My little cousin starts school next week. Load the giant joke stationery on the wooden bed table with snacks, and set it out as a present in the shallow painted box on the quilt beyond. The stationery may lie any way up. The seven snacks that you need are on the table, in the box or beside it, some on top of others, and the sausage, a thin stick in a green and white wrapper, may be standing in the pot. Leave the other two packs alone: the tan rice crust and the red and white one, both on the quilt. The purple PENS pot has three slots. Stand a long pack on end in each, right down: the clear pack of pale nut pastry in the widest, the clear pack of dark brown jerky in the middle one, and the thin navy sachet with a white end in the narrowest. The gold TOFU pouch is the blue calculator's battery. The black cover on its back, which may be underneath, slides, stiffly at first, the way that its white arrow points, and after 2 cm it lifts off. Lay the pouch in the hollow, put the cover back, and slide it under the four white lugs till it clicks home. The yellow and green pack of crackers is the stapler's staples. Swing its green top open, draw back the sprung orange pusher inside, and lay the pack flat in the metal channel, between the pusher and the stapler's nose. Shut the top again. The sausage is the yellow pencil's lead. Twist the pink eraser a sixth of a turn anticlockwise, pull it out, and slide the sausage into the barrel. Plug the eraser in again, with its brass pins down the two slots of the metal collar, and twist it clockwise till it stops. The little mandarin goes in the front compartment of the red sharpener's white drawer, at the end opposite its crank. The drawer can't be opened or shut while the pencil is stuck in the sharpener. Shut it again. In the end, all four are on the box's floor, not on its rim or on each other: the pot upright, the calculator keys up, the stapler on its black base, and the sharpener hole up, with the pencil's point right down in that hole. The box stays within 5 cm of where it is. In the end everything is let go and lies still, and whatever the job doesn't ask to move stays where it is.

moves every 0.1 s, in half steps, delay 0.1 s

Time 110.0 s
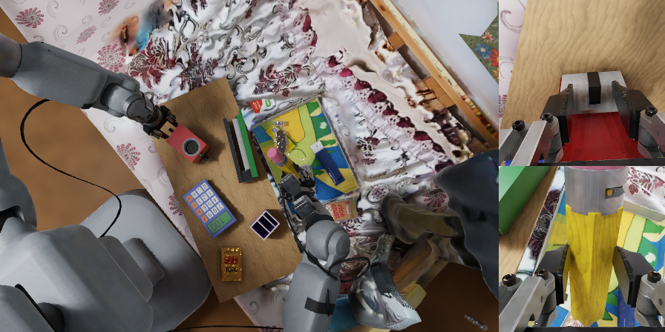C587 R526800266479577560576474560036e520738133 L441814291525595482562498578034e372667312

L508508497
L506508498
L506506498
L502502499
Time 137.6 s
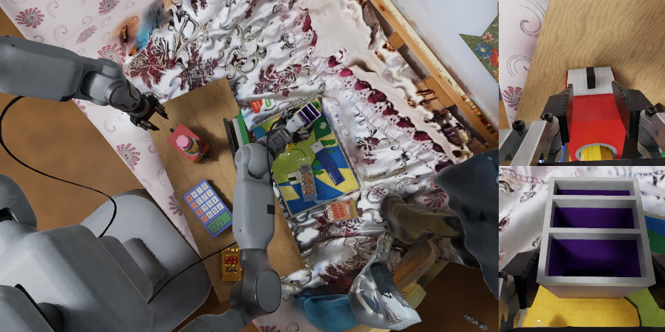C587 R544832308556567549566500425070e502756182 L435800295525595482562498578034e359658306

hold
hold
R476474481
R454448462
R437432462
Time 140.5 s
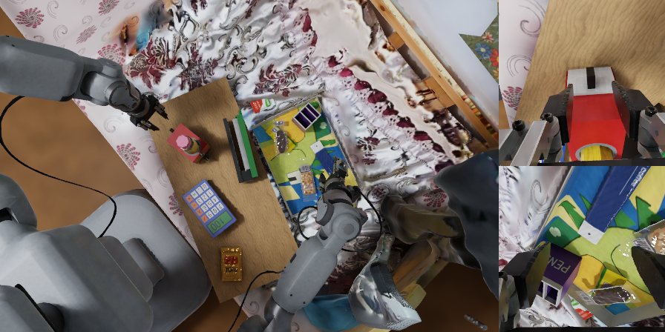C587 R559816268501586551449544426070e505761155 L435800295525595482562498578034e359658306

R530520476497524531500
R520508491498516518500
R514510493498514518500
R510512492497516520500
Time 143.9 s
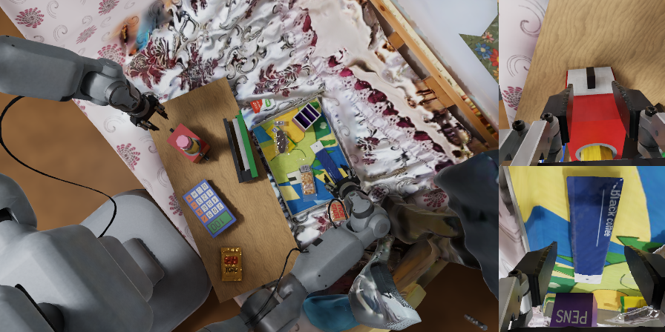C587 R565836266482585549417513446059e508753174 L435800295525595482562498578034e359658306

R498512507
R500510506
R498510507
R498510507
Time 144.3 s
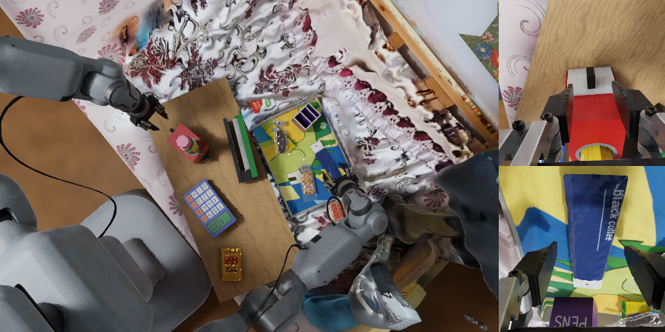C587 R564838267482585549417513446059e508752176 L435800295525595482562498578034e359658306

R500506504
hold
hold
hold
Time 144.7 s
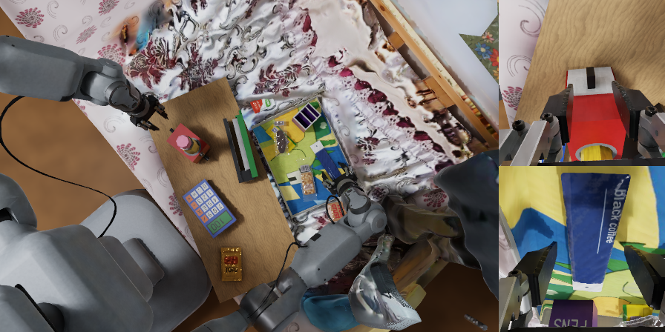C587 R564840268482585549417513446059e508752177 L435800295525595482562498578034e359658306

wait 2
R500500500500500500494
R500500500500500500494
R500500500500500500488
R500500500500500500488
R500500500500500500488
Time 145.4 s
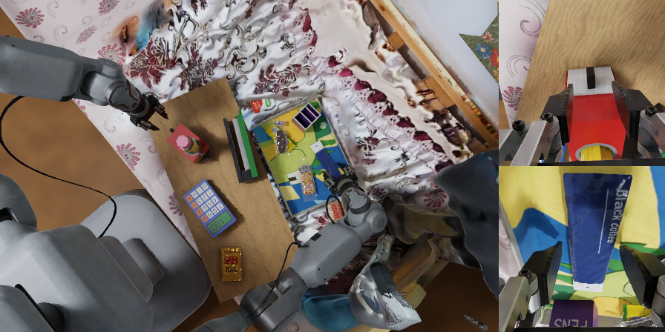C587 R564840268482585549417513446049e508752177 L435800295525595482562498578034e359658306

R500500500500500500488
R500500500500500500488
R500500500500500500488
R500500500500500500488
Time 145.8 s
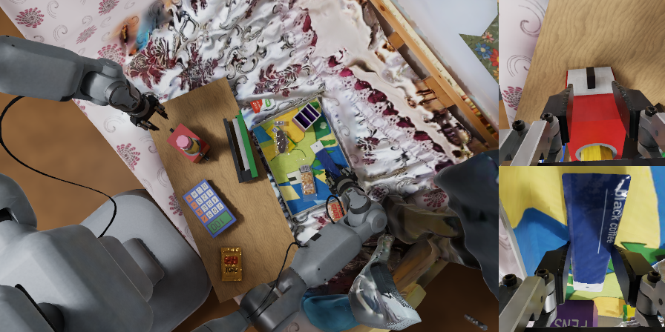C587 R564840268482585549417513446036e508752177 L435800295525595482562498578034e359658306

R500500500500500500488
R500500500500500500494
R500500500500500500494
R500500500500500500494
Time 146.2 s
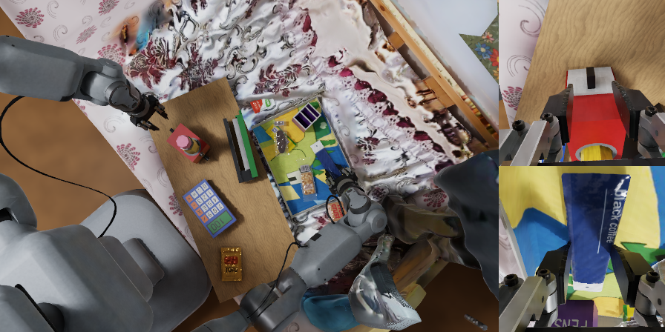C587 R564840268482585549417513446035e508752176 L435800295525595482562498578034e359658306

R500500500500500500504
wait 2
R499452503500496496500
R499406503503494490500
R504396511511486477500
R500416513512478470500
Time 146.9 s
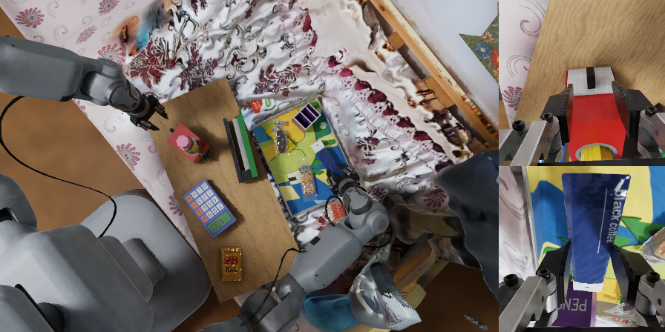C587 R564828268485586549420518443035e508754171 L435800295525595482562498578034e359658306

R492434512512476468500
R490436514512478468500
R487438517509478467500
R487438522507478468500
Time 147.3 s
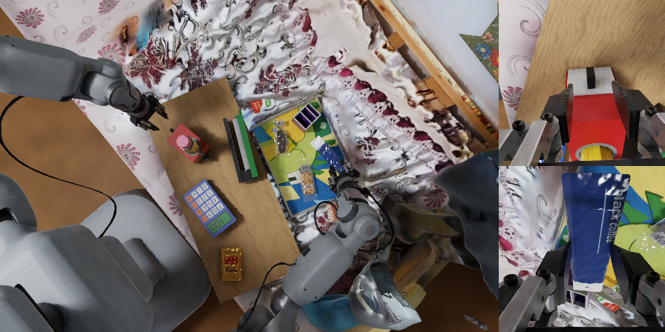C587 R563814271496584554436539434035e507758162 L435800295525595482562498578034e359658306

R486438526507478468500
R487440528507478466500
R483444530505478466500
R480444533503478467500
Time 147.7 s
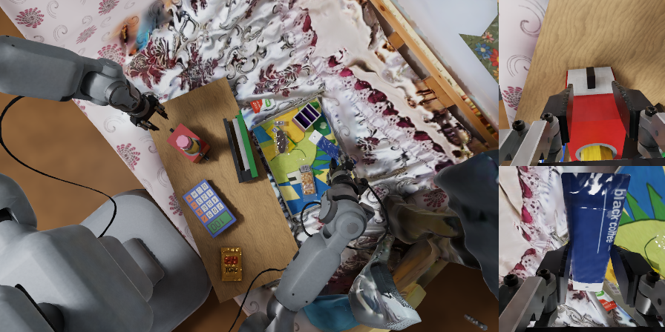C587 R561800278508580559462557427035e507759158 L435800295525595482562498578034e359658306

R481446535502480465500
R482444537502480465500
R480450537502478465500
R482452539499480464500
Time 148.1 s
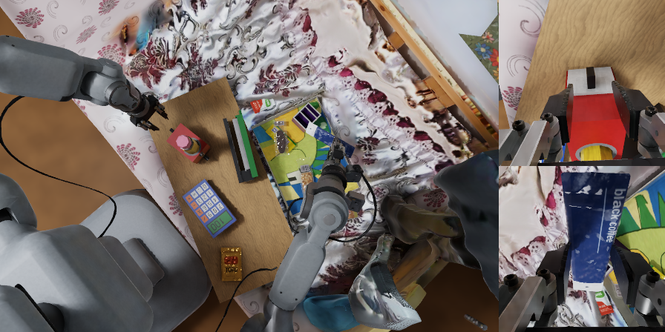C587 R558791284518577561485564424035e508758157 L435800295525595482562498578034e359658306

R482458537498482465500
R479460542499480464500
R477466542498480465500
R477472541496482465500
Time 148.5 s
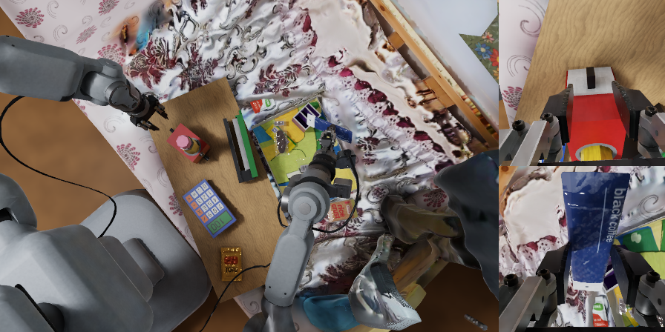C587 R555783292530571563512563423035e509756159 L435800295525595482562498578034e359658306

R477474541496482465500
R476482539494484466500
R479488535491484465500
R477492536491484465500
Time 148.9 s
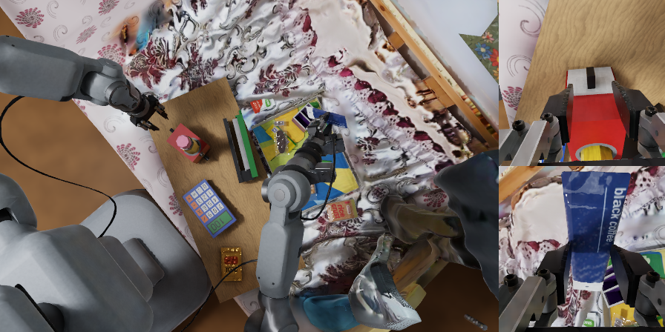C587 R552779299540565564536553423035e511754162 L435800295525595482562498578034e359658306

R482500532491486465500e496500518
R481508530489486466500e494502519
R484520525488486466500
R487526522488486466500
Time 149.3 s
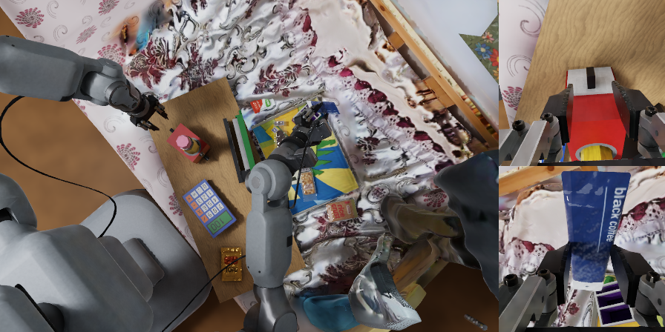C587 R549779306550557565556535425035e510753166 L435800295525595482562498578034e359658306

R491532516488490466500
R493534511487492471500
R493528509491494480500
R498520505494496485500
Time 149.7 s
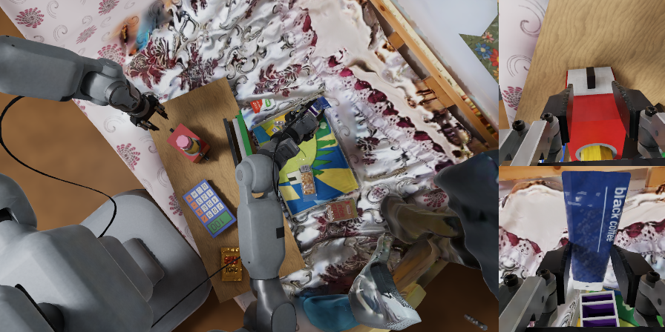C587 R547785309558551564567515428035e510752169 L435800295525595482562498578034e359658306

R499518503495496487500
R498518501494496489500
R499514503497498491500
R500510504497498491500
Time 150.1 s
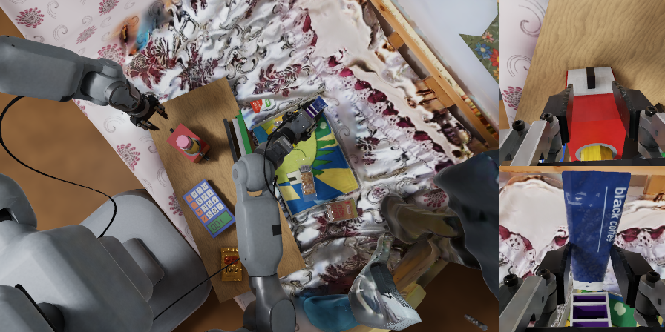C587 R547788309561548564570506429035e510752170 L435800295525595482562498578034e359658306

R499514503497498492500
R501512502497498491500
R500508500496498495500
R498504501
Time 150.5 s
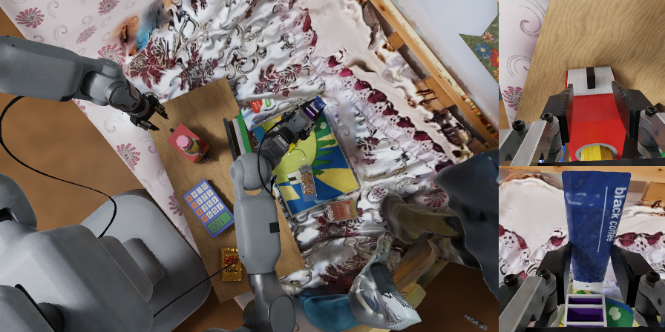C587 R547790310562546564571500430035e510752171 L435800295525595482562498578034e359658306

hold
hold
hold
R500520500503494501500
R497542503504486500500
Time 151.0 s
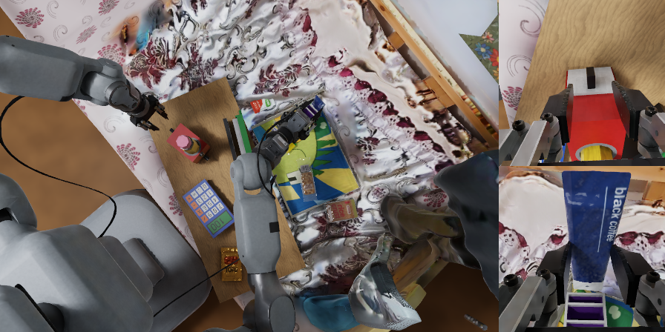C587 R546791311561545565573500431035e510752170 L435800295525595482562498578034e359658306

R505558492500492500500
R507560491
R503550497
R500564494
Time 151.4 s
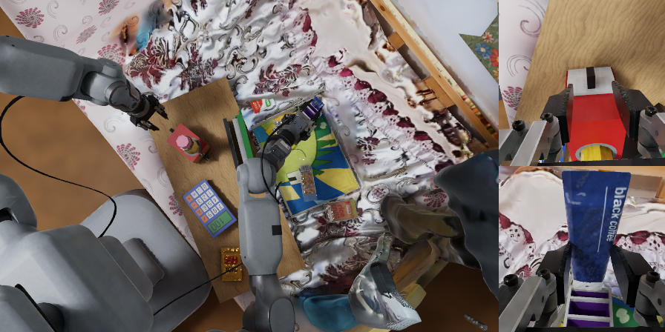C587 R547798312558544569576501435035e509753169 L435800295525595482562498578034e359658306

R500554496
R502540499e482518504
R501534497e484516504
R501520497
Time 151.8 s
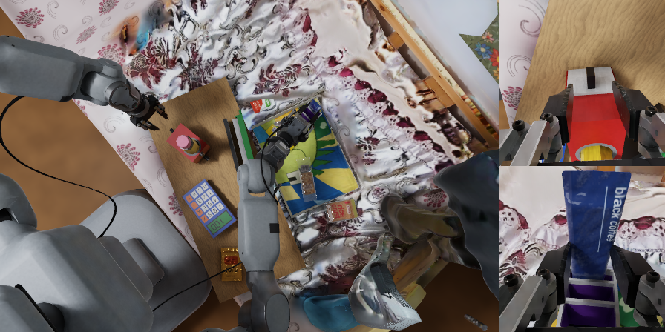C587 R546808311558545568576501435035e507756170 L435800295525595482562498578034e359658306

R502514499
R500514500
R499518498
R499518498
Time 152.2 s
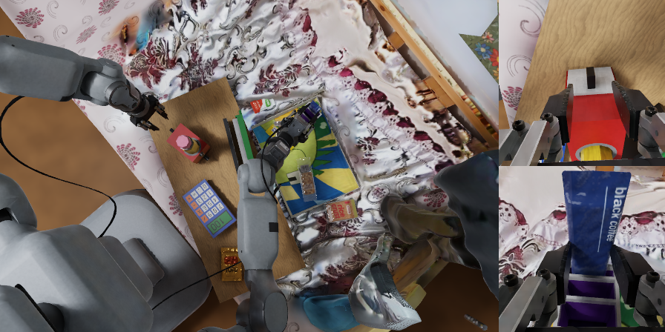C587 R547811311558545568576501435035e505757170 L435800295525595482562498578034e359658306

R497516499
R497516499
R497516499
R497510499
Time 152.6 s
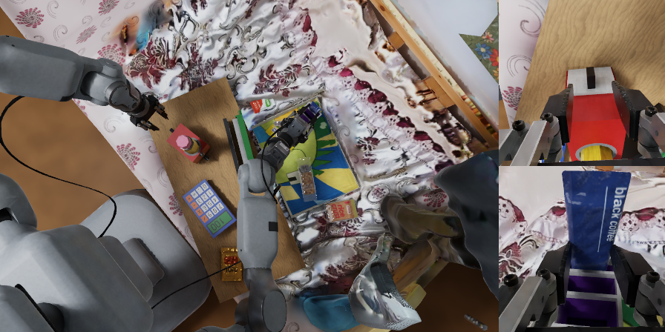C587 R547814311558545568576501435035e505758171 L435800295525595482562498578034e359658306

R497506499
hold
hold
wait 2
R498502501500500500516
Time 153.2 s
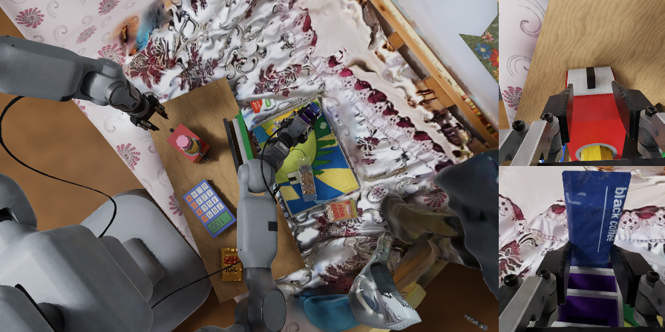C587 R547814311558545568576501435035e504758171 L435800295525595482562498578034e359658306

R500500500500500500516
R500500500500500500512
hold
hold
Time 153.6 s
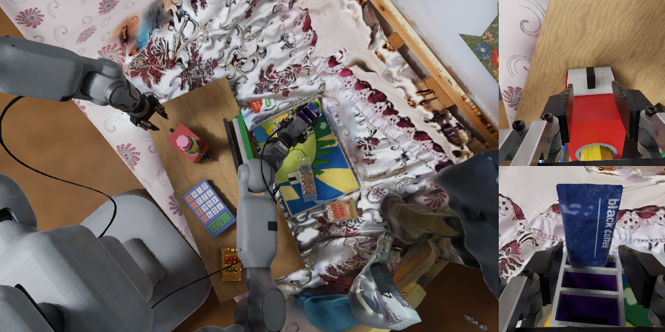C587 R547814311558545568576501435050e504758171 L435800295525595482562498578034e359658306

hold
hold
R483488478500500500512
R465474457498498501512
R458474456498496501508
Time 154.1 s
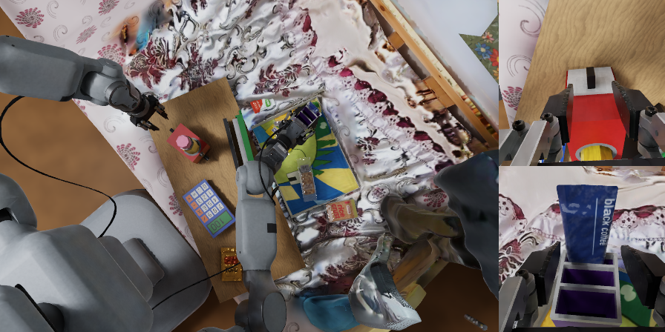C587 R545813308558545568576500435057e505758168 L435800295525595482562498578034e359658306

R461490459491484503500
R461512453481472505500
R476514447479468501500e531470435
R474510454481466501500e530468442
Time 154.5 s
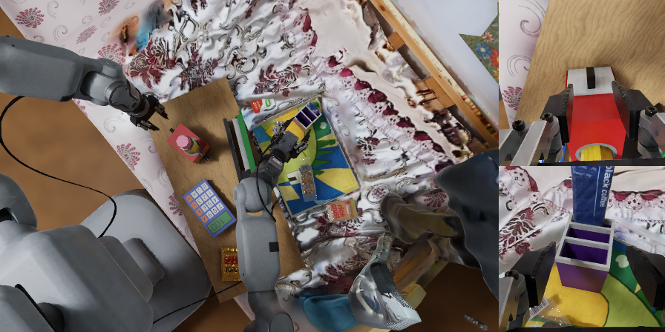C587 R537813299547553570584496446062e510755156 L435800295525595482562498578034e359658306

R476512453482468502500
R481510454482468502500
R481512454483466500500
R481514454485464499500
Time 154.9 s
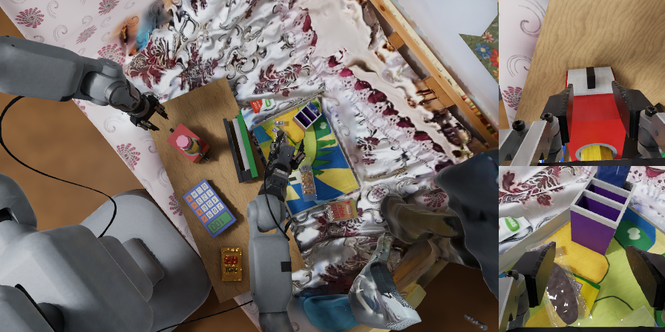C587 R531817289528564572595493470062e516747146 L435800295525595482562498578034e359658306

R483516453485466501500
R490512461490474502500
R493508470492480501500
R499506481496488500500
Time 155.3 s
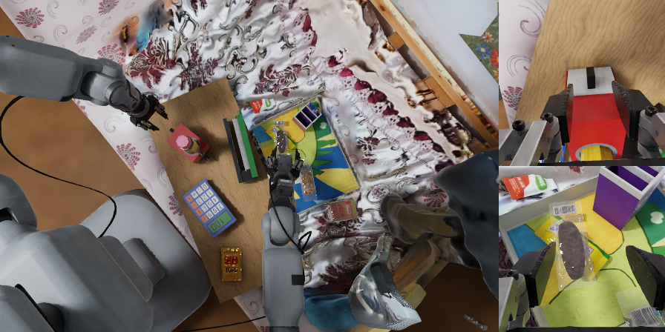C587 R526820281510571570600493493062e521739140 L435800295525595482562498578034e359658306

R503504484497490499500
R498506484496488500500
R500504483496490500500e512474498
R503502486497492499500e511476500
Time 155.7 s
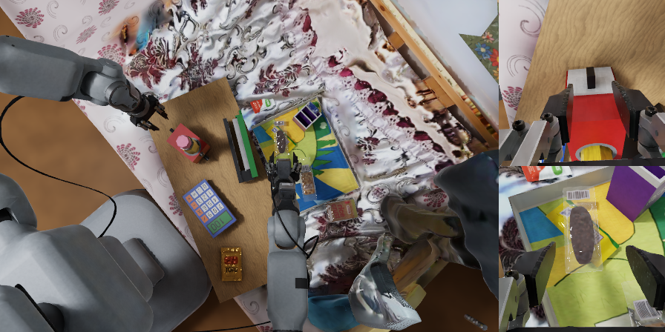C587 R524822278503573569600493503062e522736139 L435800295525595482562498578034e359658306

R503504486497492499500
R501504487498494501500
R502502489498494501500
R503502490497494499500
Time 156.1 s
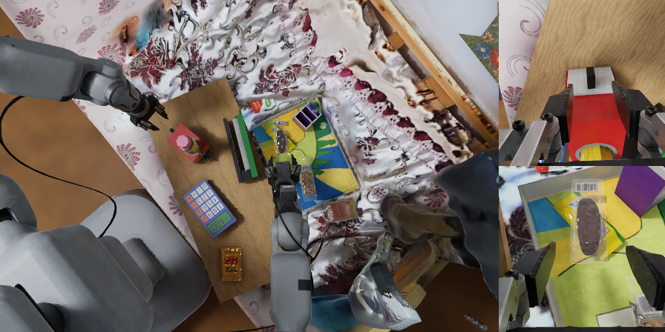C587 R523823275499574568599494509062e523733139 L435800295525595482562498578034e359658306

R506500493
R508498497
R506498498
R506498498
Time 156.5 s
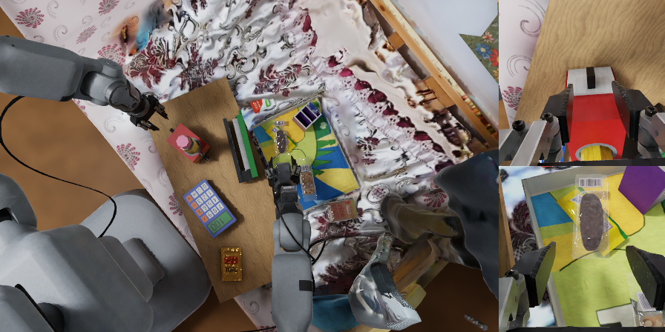C587 R523823274497574567599493511062e524732139 L435800295525595482562498578034e359658306

R506498498
R506498498
R504498499
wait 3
R501518519
R500536534497502499500
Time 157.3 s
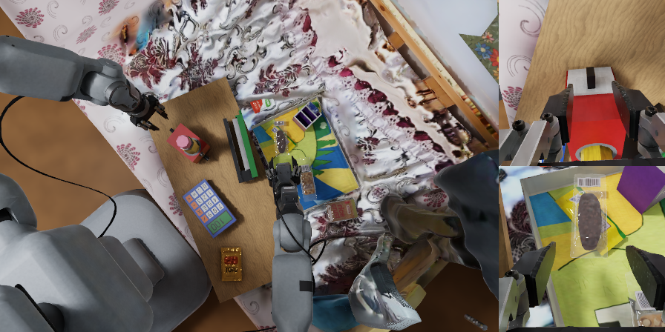C587 R524823275498574567599493511062e524733140 L435800295525595482562498578034e359658306

R497534527
R496530518
R502530518
R497528520
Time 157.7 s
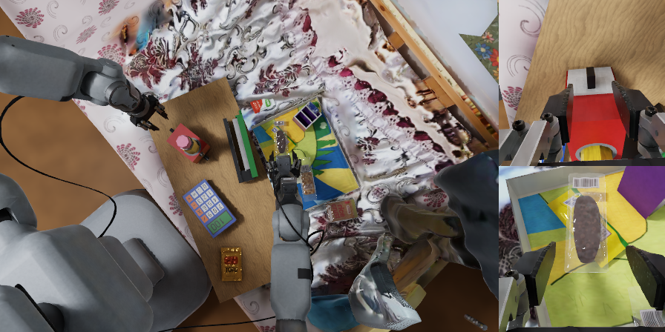C587 R524829280499575566599492510062e523736146 L435800295525595482562498578034e359658306

R497518510
R498514507
R497516510
R495516510
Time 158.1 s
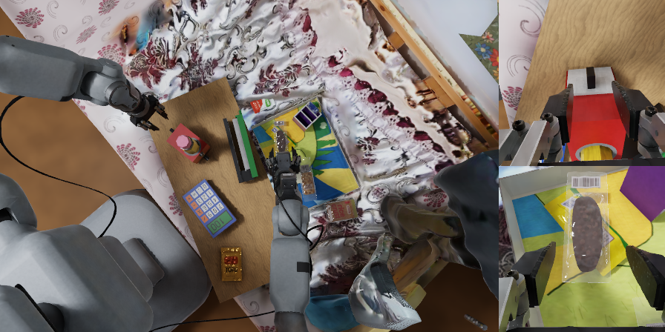C587 R524832283499575566599492510062e522738149 L435800295525595482562498578034e359658306

R496514508
R496514508
R495514508
R495514508
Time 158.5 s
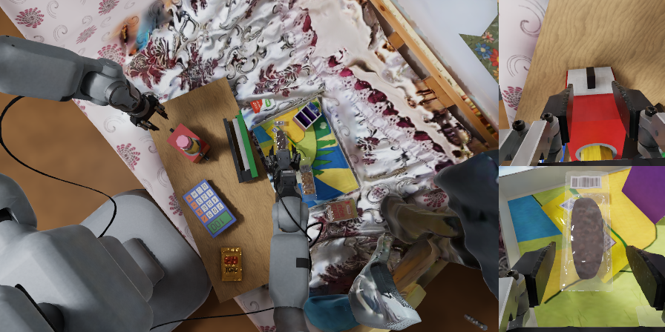C587 R524834285499575566599492510062e521739152 L435800295525595482562498578034e359658306

R496510506
R496506501
R496504500
R496504500
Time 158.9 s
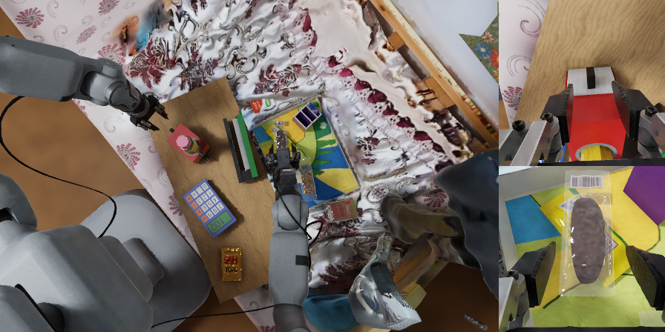C587 R524835285499575566599493510062e521739153 L435800295525595482562498578034e359658306

R496504500
R496504500
R496502501
hold
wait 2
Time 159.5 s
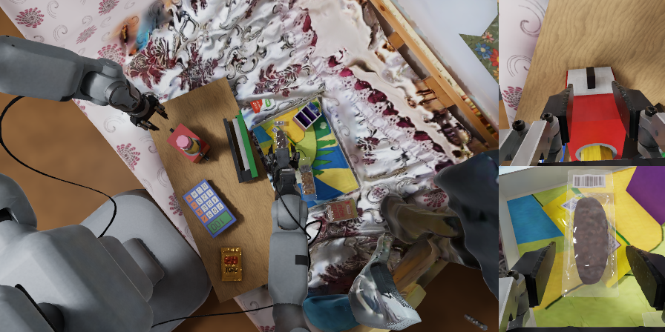C587 R523836286499575566599493510062e521740153 L435800295525595482562498578034e359658306

hold
R499500498499500498460
R499500498499500498460
R498500501500500500460
R500500500500500500463
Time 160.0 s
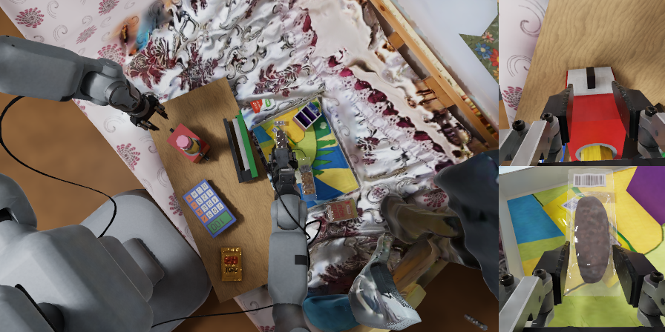C587 R523836286499575566599492510038e521740153 L435800295525595482562498578034e359658306

R500500500500500500464
R500500500500500500464
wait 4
R500452500501496497490
R499402503502492495490
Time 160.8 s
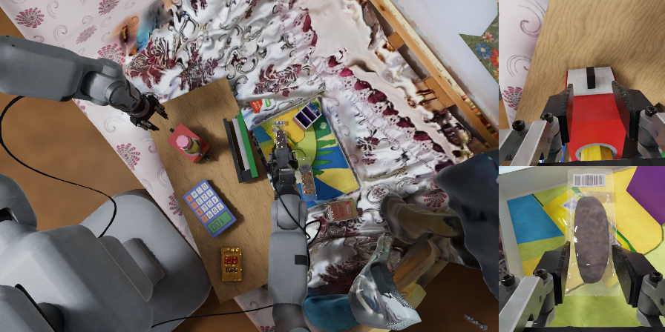C587 R523835285499575566599492511038e521738153 L435800295525595482562498578034e359658306

R500378513508480488490
R494384519513468483490
R493400515509466479490
R493404515507468478490
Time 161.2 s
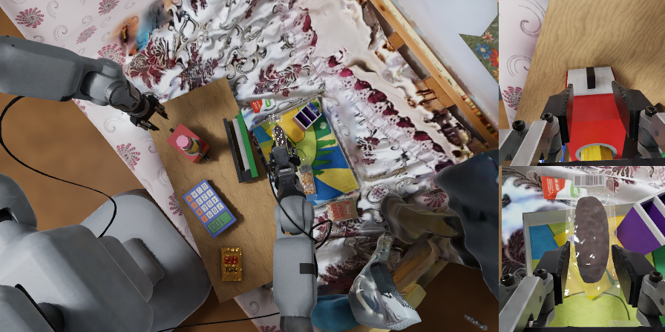C587 R522814287494573569595482527038e526729149 L435800295525595482562498578034e359658306

R487402522507468478490e513460500
R485404523507468478490e510464503
R481406524508468480490
R481408524507468478490
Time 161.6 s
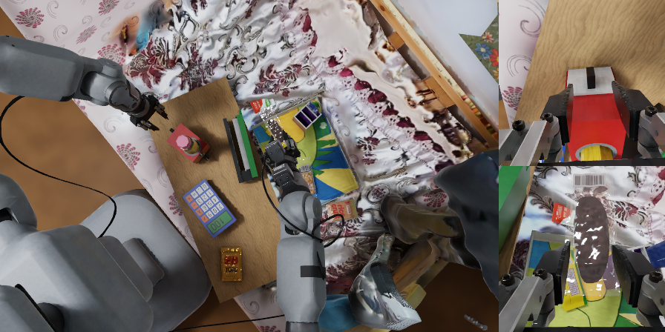C587 R518797290488571569582467547038e528720150 L435800295525595482562498578034e359658306

R477418519504468477490
R470424517502466478490
R473434512502466476490
R478440510501468474490e503468520
